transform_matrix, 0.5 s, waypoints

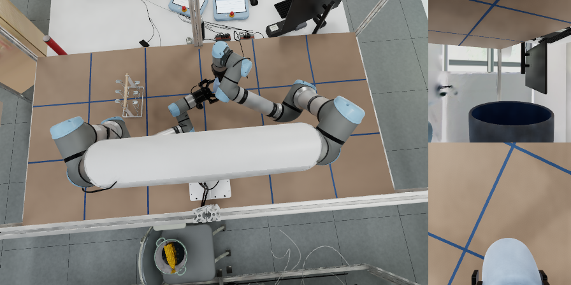R 501 -110 340, -1 0 -100, -91 -42 1, 64. L 502 -111 293, 42 -91 0, 91 42 0, 88. Camera -160 -26 1645, 23 -2 -97, -9 -100 -1
right matrix: 0.416 -0.909 -0.014 0.501 -0.910 -0.416 -0.004 -0.110 -0.003 0.015 -1.000 0.340; gripper: 0.064
left matrix: -0.002 0.909 0.417 0.502 -0.002 0.417 -0.909 -0.111 -1.000 -0.002 0.001 0.293; gripper: 0.088

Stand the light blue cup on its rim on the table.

right matrix: 0.415 -0.910 -0.011 0.502 -0.910 -0.415 -0.002 -0.204 -0.003 0.011 -1.000 0.312; gripper: 0.024
left matrix: 0.164 0.901 0.403 0.484 0.293 0.345 -0.891 0.037 -0.942 0.264 -0.208 0.307
